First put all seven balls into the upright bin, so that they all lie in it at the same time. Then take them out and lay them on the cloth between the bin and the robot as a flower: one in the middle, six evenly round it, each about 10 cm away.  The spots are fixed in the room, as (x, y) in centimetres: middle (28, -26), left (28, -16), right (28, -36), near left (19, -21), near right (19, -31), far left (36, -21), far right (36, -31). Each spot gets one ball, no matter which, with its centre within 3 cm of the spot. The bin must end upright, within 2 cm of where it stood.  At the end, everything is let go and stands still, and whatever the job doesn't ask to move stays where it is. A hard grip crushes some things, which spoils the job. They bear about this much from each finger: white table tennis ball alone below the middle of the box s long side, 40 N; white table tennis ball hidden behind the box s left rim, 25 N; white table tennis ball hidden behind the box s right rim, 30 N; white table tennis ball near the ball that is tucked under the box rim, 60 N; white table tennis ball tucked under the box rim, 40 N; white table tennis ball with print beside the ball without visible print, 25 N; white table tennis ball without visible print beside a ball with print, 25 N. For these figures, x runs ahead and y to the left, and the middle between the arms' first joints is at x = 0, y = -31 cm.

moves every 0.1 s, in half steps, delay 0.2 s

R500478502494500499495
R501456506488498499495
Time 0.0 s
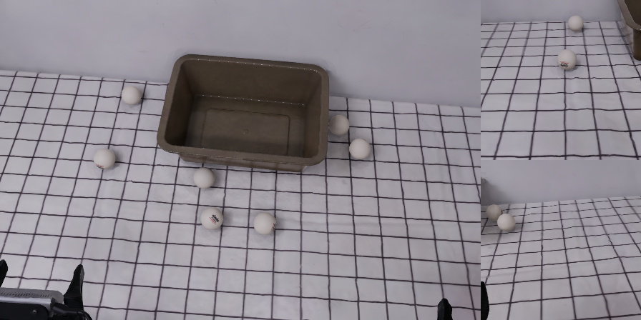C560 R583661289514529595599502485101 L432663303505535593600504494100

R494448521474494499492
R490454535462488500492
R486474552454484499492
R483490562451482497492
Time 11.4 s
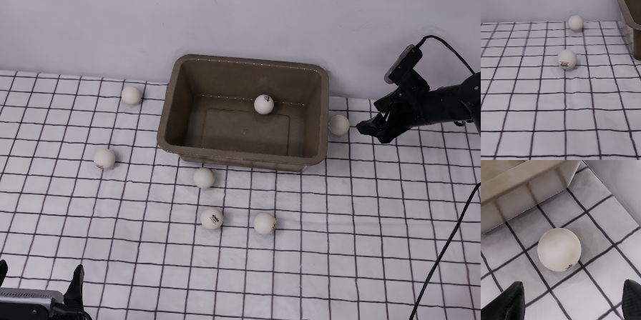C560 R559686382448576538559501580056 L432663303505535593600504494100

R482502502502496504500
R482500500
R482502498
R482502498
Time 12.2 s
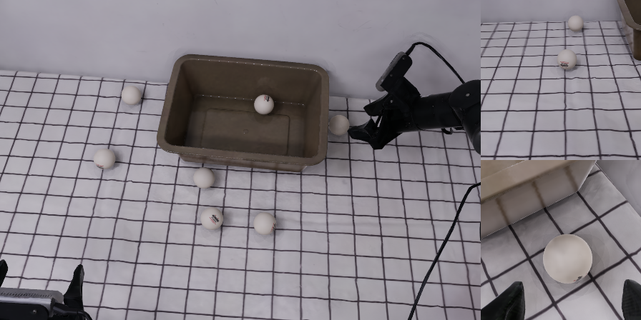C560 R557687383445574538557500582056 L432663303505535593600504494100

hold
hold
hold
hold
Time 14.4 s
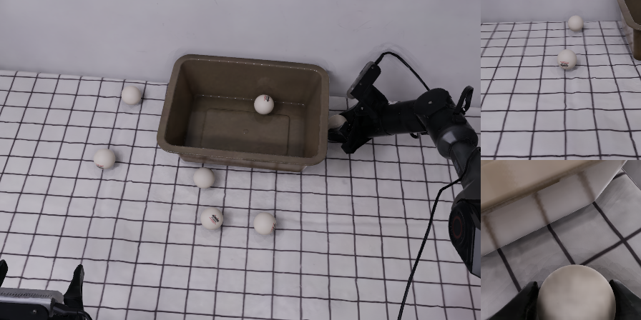C560 R547698387444574537556501583038 L432663303505535593600504494100

R517450486
R517454486
R511468489
R505488489
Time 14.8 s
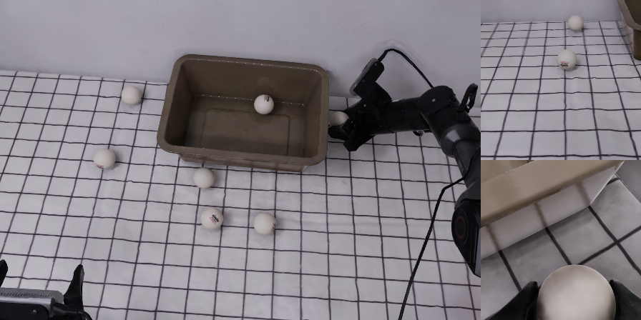C560 R548695387444574538557500582038 L432663303505535593600504494100

R501502488
R501502490
R501502490
R501500492
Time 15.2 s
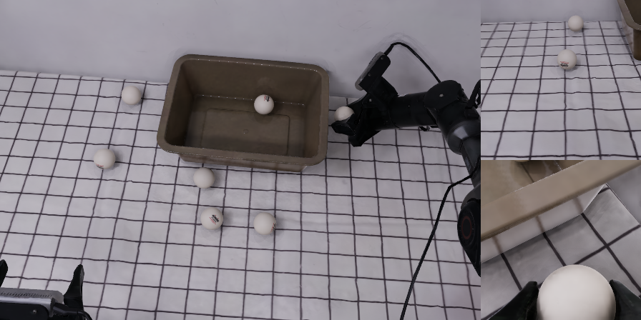C560 R549692387444573539557499582038 L432663303505535593600504494100

R502498496
hold
hold
hold
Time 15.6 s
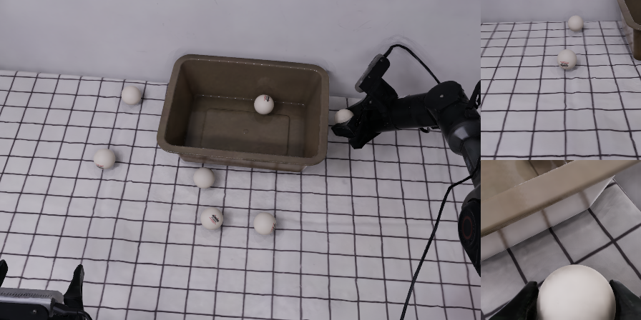C560 R549692386444574537556501583038 L432663303505535593600504494100

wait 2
R509470493496504498500
R523440485492508499500
R507394473481520496500
R486364467473528493500
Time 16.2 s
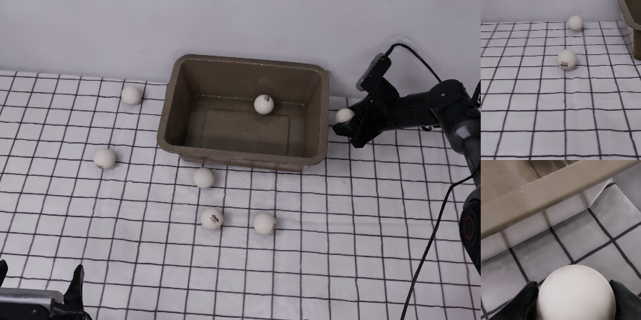C560 R551688385445575537557502582038 L432663303505535593600504494100

R435388473470538487500
R389426480470542483500
R362482487474550483500
R360518493476558483500
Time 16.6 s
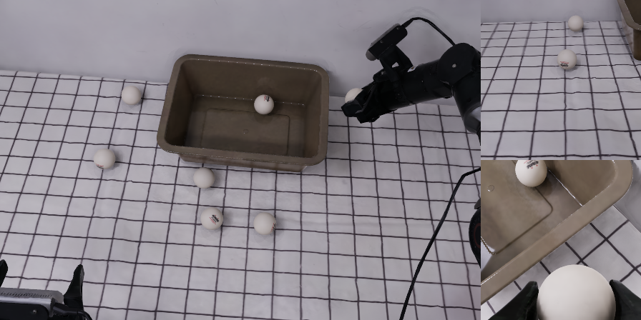C560 R546668382457583535572509569039 L432663303505535593600504494100

R371556502484568486500
R380578507491574487500
R400598509497570490500
R417606513505564491500
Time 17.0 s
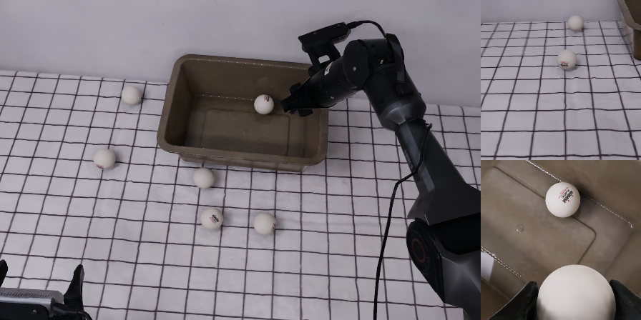C560 R525671381475590536590508544039 L432663303505535593600504494100

R447602512505548493500
R470590515508536495500
R486566516508522497500
R492546515508512499500
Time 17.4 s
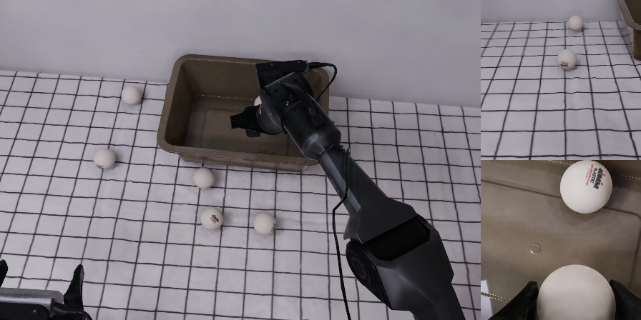C560 R512691380495592539600501509039 L432663303505535593600504494100

R489526511508504501500
R489520509506500501500
R491514507504500500520
R493510507504500500520
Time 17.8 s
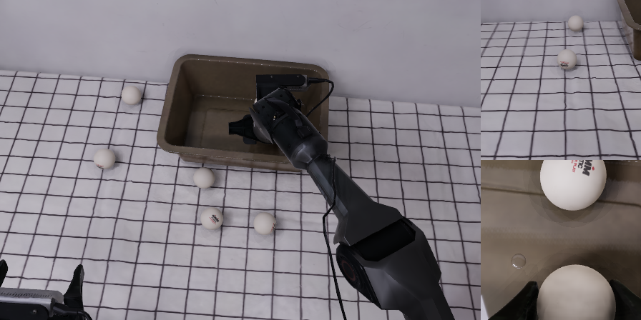C560 R513696381499591541600500503039 L432663303505535593600504494100

R494508505504498500511
R494506503
R492506503
R490500505
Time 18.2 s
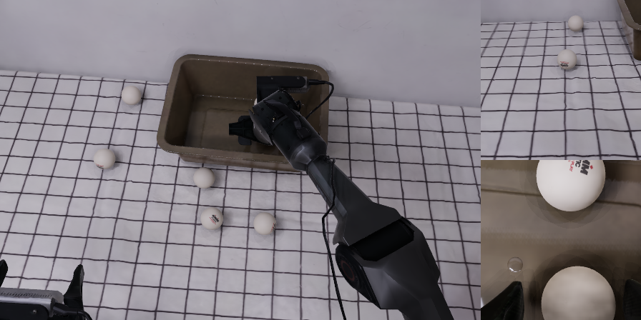C560 R514698381499591541600500502057 L432663303505535593600504494100

R489498507
R489498507
R492498505
R492500503
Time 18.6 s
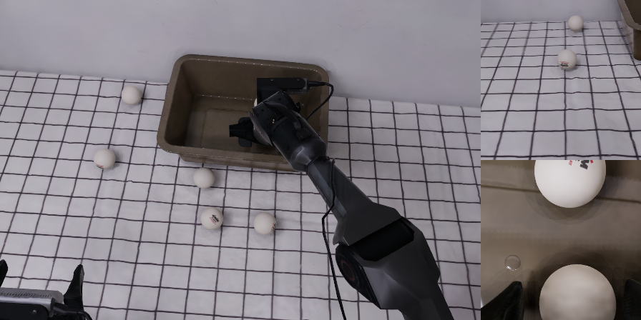C560 R514698381499591541600500502057 L432663303505535593600504494100

R494502501
R496504498
R498504498
hold
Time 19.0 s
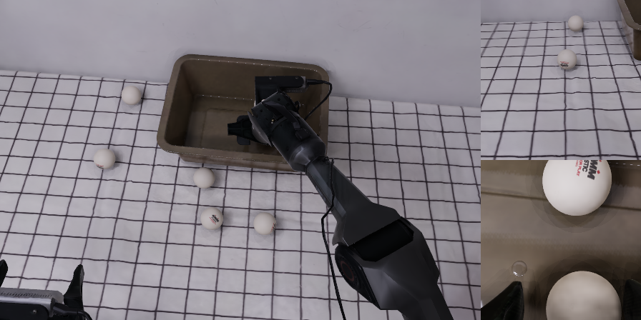C560 R512697382499590543600500503057 L432663303505535593600504494100

hold
hold
hold
R501478492 L502486504492500499495
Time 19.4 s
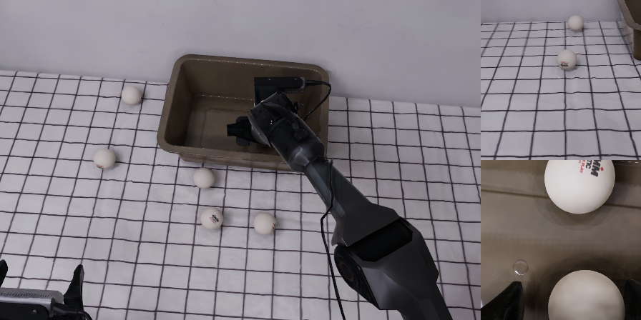C560 R512698382499590543600500503057 L432663303505535593600504494100

R500456486500498500500 L505472506483500496495
R515418468498496498500 L508452521473498495492
R529390453496494498500 L510440533465496492492
R556386427492490497540 L510440551461496490492
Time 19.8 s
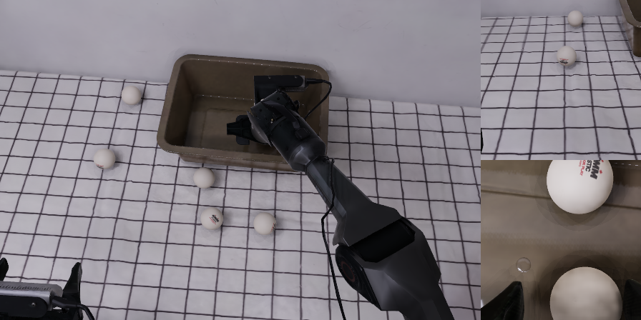C560 R512694381498590543600500503057 L433660304505541591600503494095

R576392407488490497540 L513446563456494489492
R597416395488490497529 L513462579456492489492
R609432393490490499510 L512474589457492491492
R619448390494492501500 L509492600457492493492
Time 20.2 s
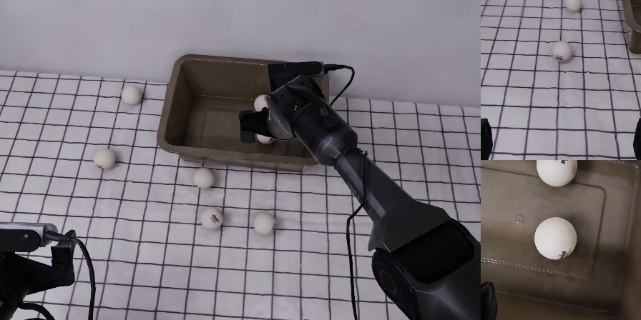C560 R520676369498592539600498509094 L434650312505560580600497496083

R620456388498492504500 L512504605455492493492
R622466386503496506500 L510524612455490493492
R624472386507500507500 L511538614457490493492
R624478386513506507500 L511562614455490495492
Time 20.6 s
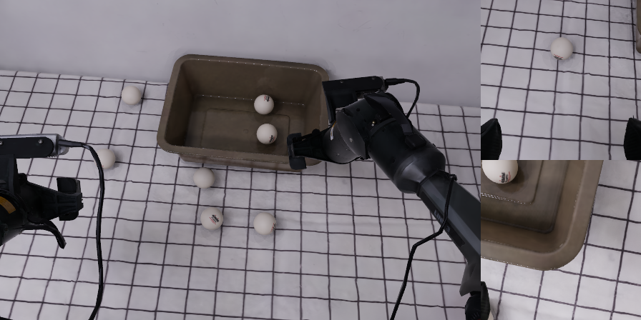C560 R542665348497593535599498513100 L435650332504580560600493503070

R626484385515510506500 L511574614457490495492
R626492385519518504500 L510596608455488497494
R626500387521524504500 L511612599458488499500
R612514399518528502500 L509612582462490500500
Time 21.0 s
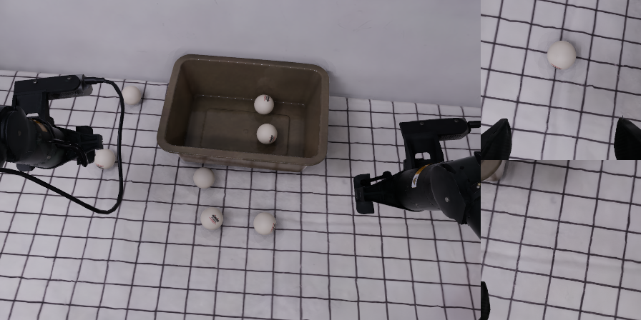C560 R564661328497591542600500508100 L436662352503592538599492510059

R599524413514530500500 L507606564466492500500
R562536445506520501500 L505582542474494501500
R535542468500512502500 L503560526482494500500
R513530487 L501530512490496499500
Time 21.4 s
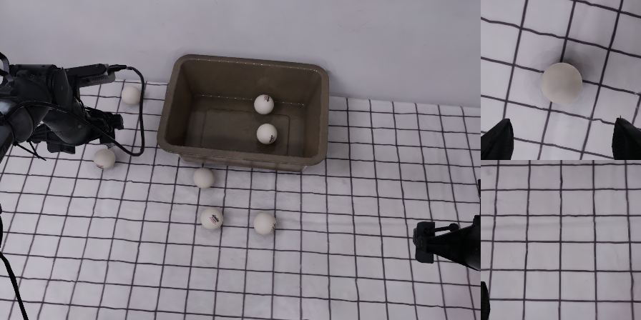C560 R580663314503587549600500494100 L437678363502598521599495516058

R506514495 L502512504
R502506498 L504500500
R502506498 L504498500
R500506498 L504498498
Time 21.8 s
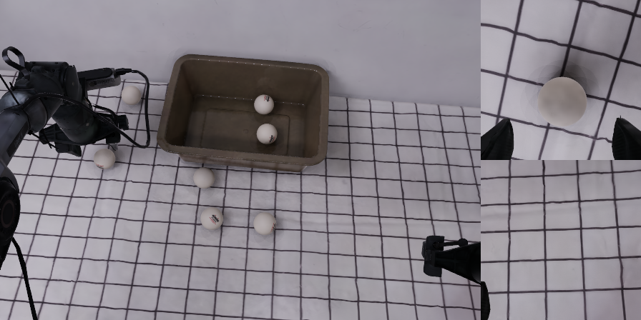C560 R583667311504587548600500491100 L437684366502599516598496518058

R500506498 L504500498
R500504498 L504500498
hold
hold
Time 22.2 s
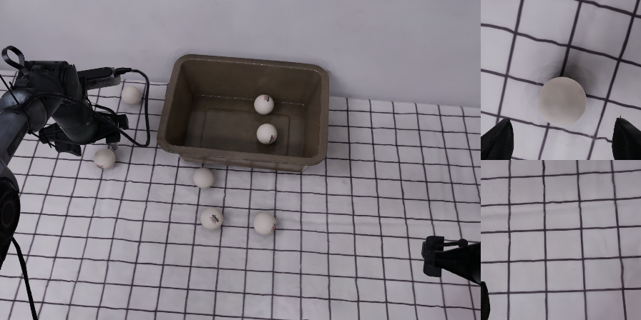C560 R583668311504587549600500491100 L437684366502599516598496518058

hold
hold
L502528504
L505556506
L505570510
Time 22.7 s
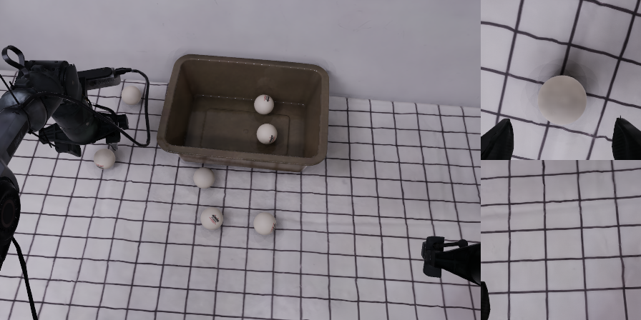C560 R583668311504587549600501491100 L437685366502599515598496518058

L503572510
L501556508502500500495
L501542508502500500495
L501520506502500500492
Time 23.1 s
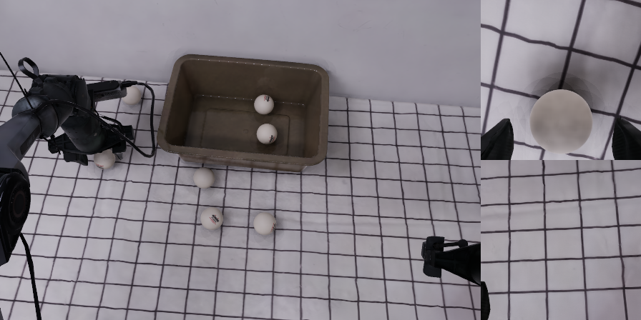C560 R583668311504587549600501491100 L437695366501599514598496518057

L498506504502500500492
L500500504504500500492
L500498504504500500492
L500498504504500500492
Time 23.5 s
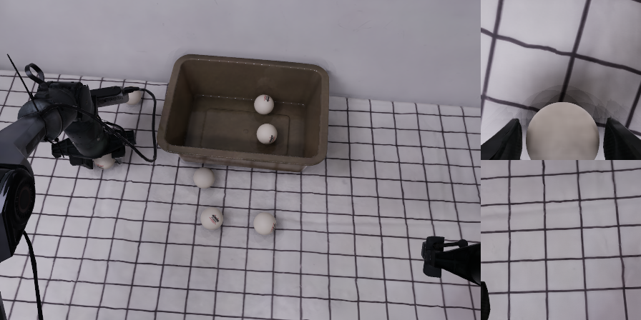C560 R583668311504587549600501491100 L437698367501599513598497518047

L500498502502500500492
L500498502502500500492
L500498502502500500495
L500498502502500500495
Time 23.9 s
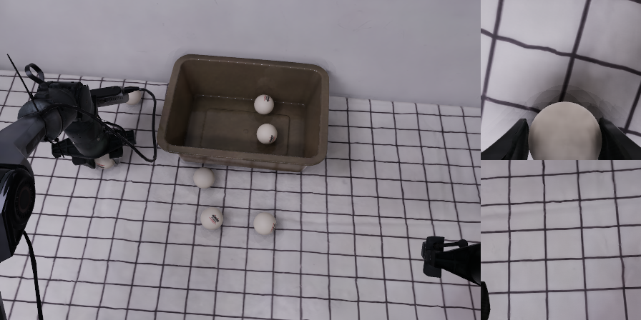C560 R583668311504587549600501491100 L437698367501599513598496518039

L500474502502500500506
L500450500
L500454500
L500468498
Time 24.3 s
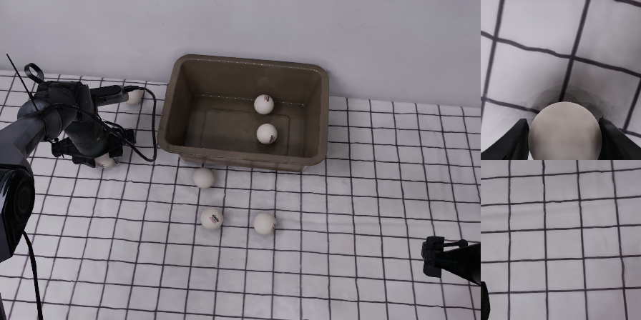C560 R583668311504587549600501491100 L437697367501599515598496518039

L500486498
L500494498
L500494498
L500494498
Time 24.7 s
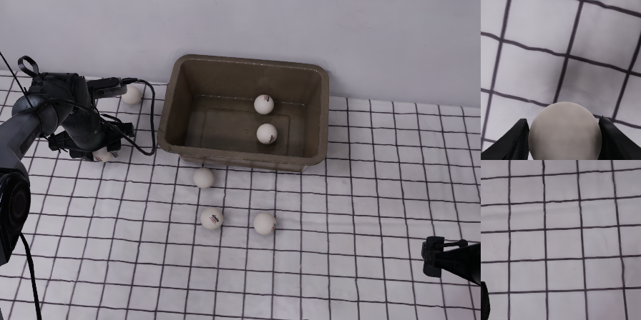C560 R583668311504587549600501491100 L438693367501599515598496518039

L500494498
L500496500
hold
hold
hold
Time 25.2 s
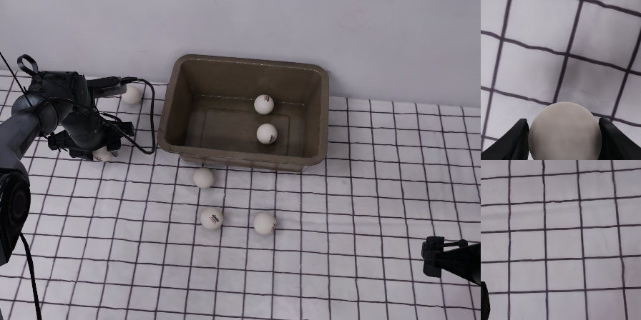C560 R583668311504587549600501491100 L438692367501599514598496518039

hold
L504468500504502502500
L508438501508502501500
L538402514519508504500
L565382525525516505500
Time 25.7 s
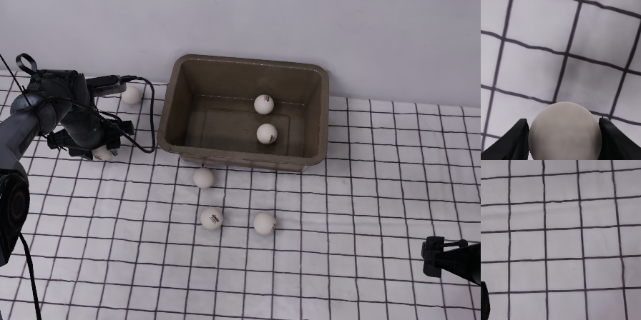C560 R583668311504587549600501491100 L438688368501599517598496518039

L605400543529524507500
L631424554531528507500
L646460562529526507500
L648486568529524507500
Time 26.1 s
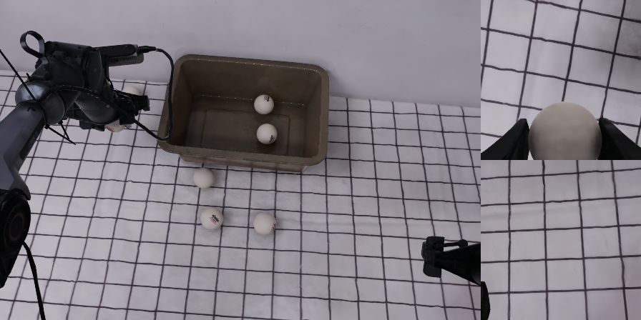C560 R583668311504587549600501491100 L453670374501595532600496506039

L645514577529522505500
L644530585530520503500
L637552590532518498500
L631570590532516496500
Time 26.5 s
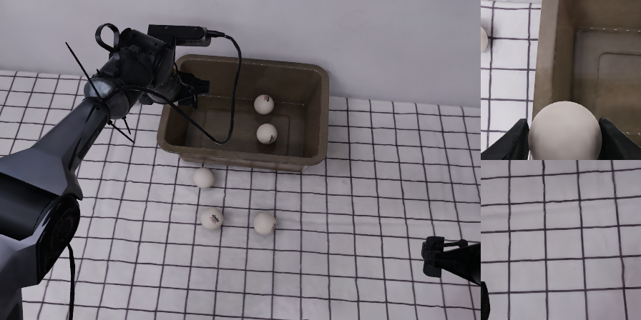C560 R583668311504587549600501491100 L478669385504589546600500492039

L601590579526512497500
L576600566520510498500
L541596548512506499500
L522584534508504499500
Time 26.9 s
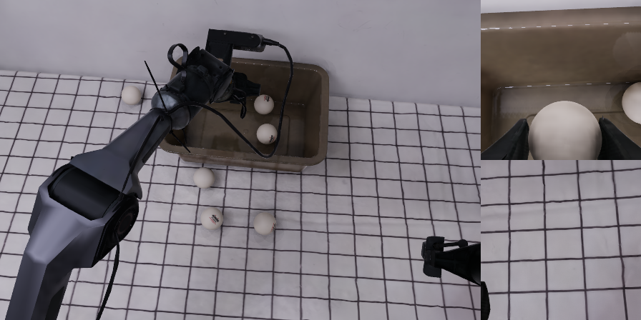C560 R583668311504587549600501491100 L497683397509582557599500484039

L511562523506504499500
L508544517504504500500
L505526511
L505516510
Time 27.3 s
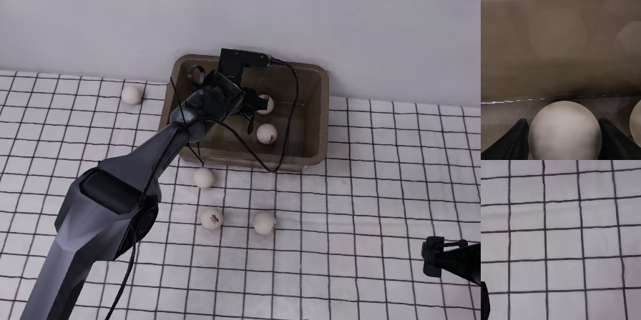C560 R583668311504587549600501491100 L499696400509581557598501482039

L503508510504502500515
L503508508504502500515
L503506506504502500509
L503506506
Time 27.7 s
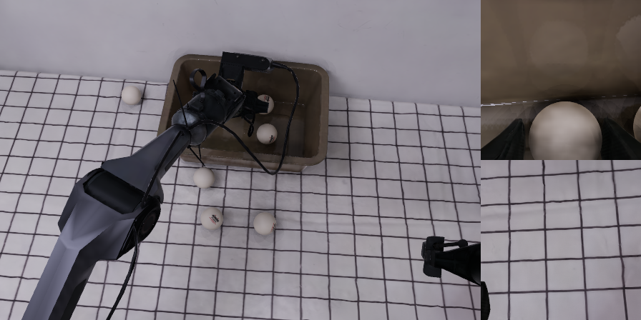C560 R583668311504587549600501491100 L499697400509581558598501482048

L503506506
L502508504
L498488496
L495468489498502502500
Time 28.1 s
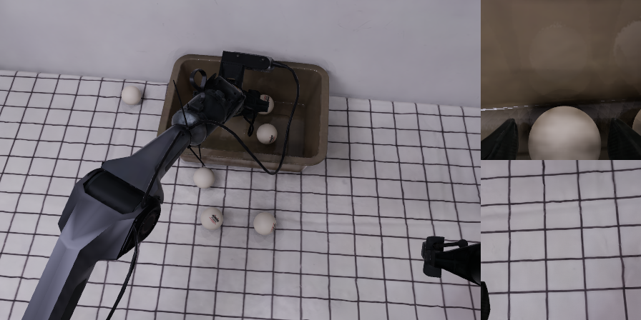C560 R583668311504587549600501491100 L499697401510580559598501482053

L481430476496504502500
L470394469496506504500
L438382467492506505500
L408384468489506505500
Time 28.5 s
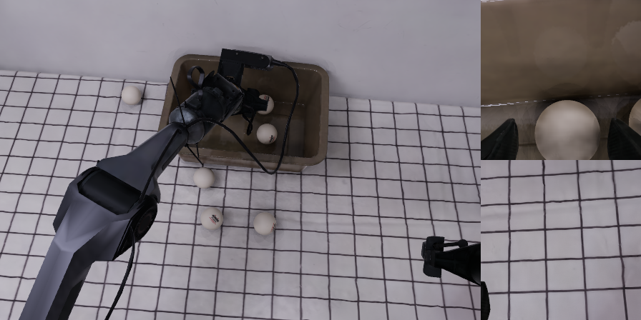C560 R583668311504587549600501491100 L498689399510581558598502480053

L373414476482506504500
L351440482480504504500
L340472492480504502500
L341494495482504500500
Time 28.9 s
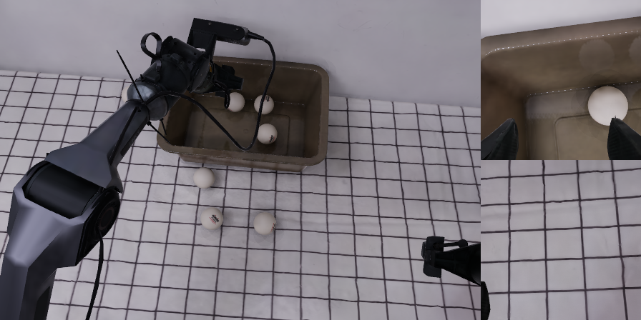C560 R583668311504587549600501491100 L484672396510583555597503477053

L345518503486504498500
L352536508488502497500
L387558515490502497500
L422576519491502495500
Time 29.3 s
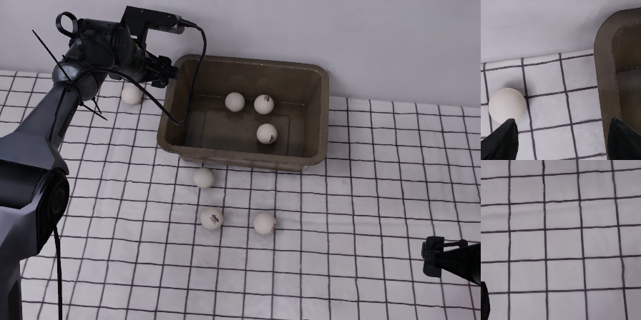C560 R583668311504587549600501491100 L454672397510588547597501477053

L466578516494504497500
L496564515498504496500
L507532511
L509512507
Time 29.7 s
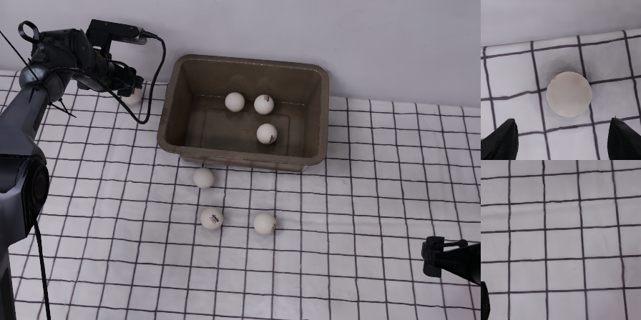C560 R583668311504587549600501491100 L443683399511590543597499477053

L508500503
L508498503
L506498501
L506498501
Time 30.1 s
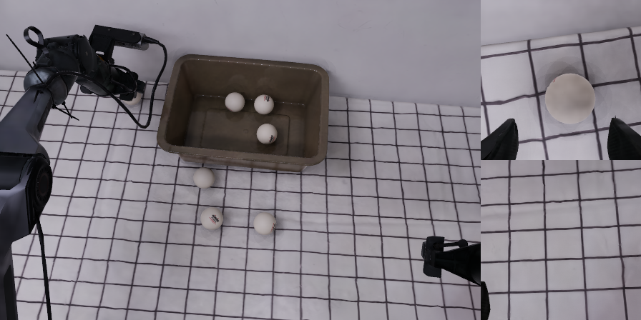C560 R583668311504587549600501491100 L443686400512590543597499477053

L506498501
L504498502
hold
hold
